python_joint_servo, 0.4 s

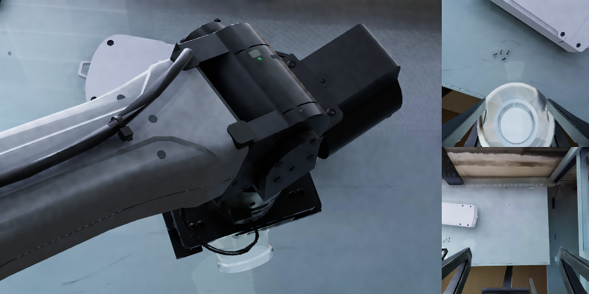R joints -13 78 99 -83 -6 -11, 283 -275 308, 48 0 -88, 0 -100 0, 98. L joints -52 99 78 -66 -8 -74, 221 -10 110, 15 4 -99, 39 -92 2, 67. Camera 1 -1 719, 41 0 -91, 7 -100 3
right.servo_j([-0.227, 1.360, 1.721, -1.443, -0.112, -0.195])
right.gripper.move(0.098)
left.servo_j([-0.902, 1.723, 1.362, -1.146, -0.141, -1.293])
left.gripper.move(0.067)

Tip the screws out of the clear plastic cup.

left.servo_j([-1.061, 1.726, 1.269, -0.871, -0.456, -1.234])
left.gripper.move(0.064)
